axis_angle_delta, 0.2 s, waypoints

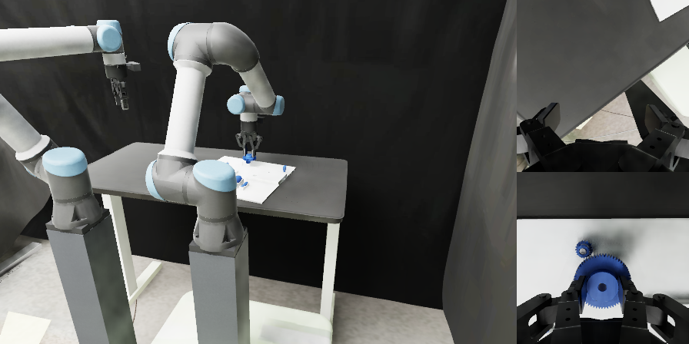R 612 -178 70, -1 0 -100, -20 -98 0, 31. L 330 253 326, 2 1 -100, -67 -74 -3, 85. Camera -807 -576 585, 90 22 -38, 24 -97 -1

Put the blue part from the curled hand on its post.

right position: -0.1 1.7 0.3; rotation: -0.12 -0.88 0.47 0.4; gripper: 0.0
